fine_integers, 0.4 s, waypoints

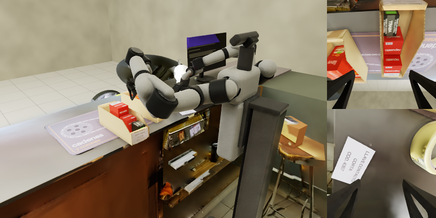R 425 -139 69, 14 13 -98, 97 18 16, 72. L 371 240 213, 37 -4 -93, 9 100 -1, 89. Camera -430 939 615, 62 -67 -41, -73 -68 0
42541,-13893,6872,19765,23941,2873,7156,37134,24010,21267,1198,27537,-359,8943

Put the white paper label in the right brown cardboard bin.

38286,-15194,5271,24647,21075,4048,8358,37140,24013,21283,1200,27541,-359,8960
